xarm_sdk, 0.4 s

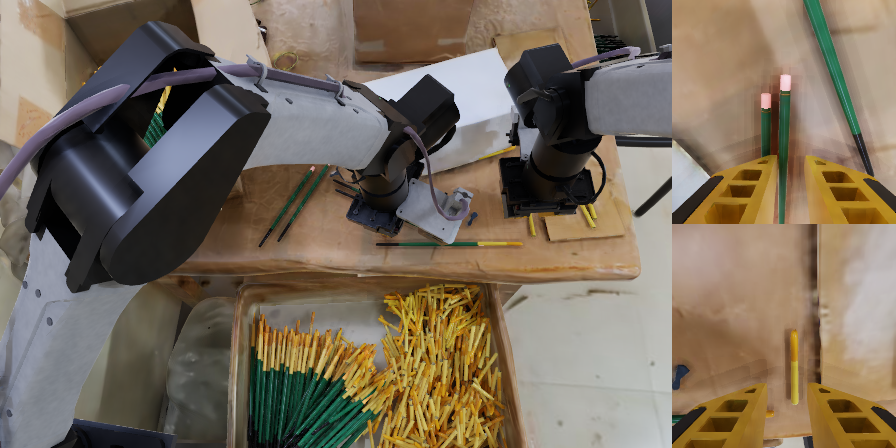R 378 -171 30, 3 -6 -100, 13 -99 7, 23. L 357 13 14, 9 -11 -99, -95 30 -12, 16. Camera 58 5 651, 39 12 -91, 14 -99 -7
right.set_servo_cartesian([378.0, -171.0, 30.0, 176.2, -1.0, 7.8])
right.set_gripper_position(209)
left.set_servo_cartesian([356.8, 12.8, 13.6, -172.9, -4.6, -107.9])
left.set_gripper_position(143)

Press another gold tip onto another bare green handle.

right.set_servo_cartesian([375.7, -174.1, 10.2, 176.3, -0.3, 8.9])
right.set_gripper_position(212)
left.set_servo_cartesian([352.1, 20.6, -0.6, -174.4, -3.6, -107.8])
left.set_gripper_position(137)
